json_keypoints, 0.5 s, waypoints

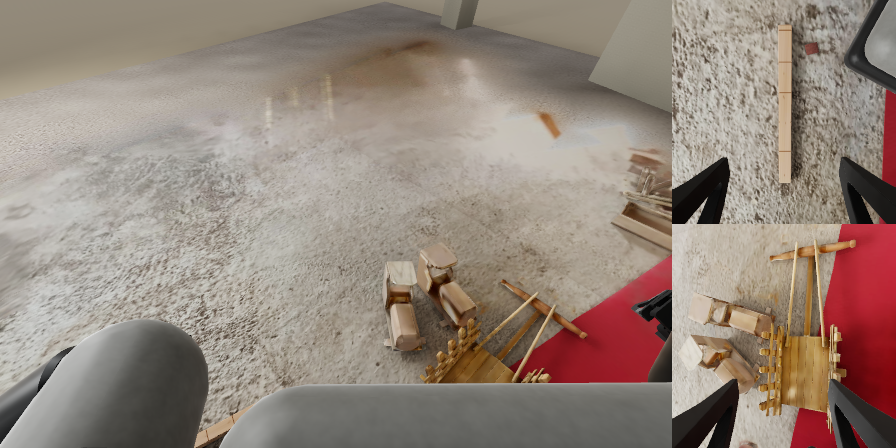R 366 -542 571, 57 -13 -81, -69 -61 -38, 56. L 309 401 408, 16 -29 -94, -88 -47 -1, 68. Base. Camera 64 60 1153, 69 -1 -72, -1 -100 0
{"right": {"points": [297.2, -526.2, 668.2, 391.9, -518.4, 585.5, 339.3, -565.4, 556.1]}, "left": {"points": [289.4, 435.1, 521.1, 269.5, 380.0, 407.5, 347.6, 421.5, 408.1]}, "base": [0.0, 0.0, 0.000]}

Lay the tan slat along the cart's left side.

{"right": {"points": [297.3, -526.0, 548.9, 392.3, -517.8, 466.5, 338.9, -565.5, 436.7]}, "left": {"points": [289.3, 435.1, 402.0, 269.1, 379.8, 288.3, 348.0, 421.7, 289.0]}, "base": [-0.1, 0.0, 0.000]}
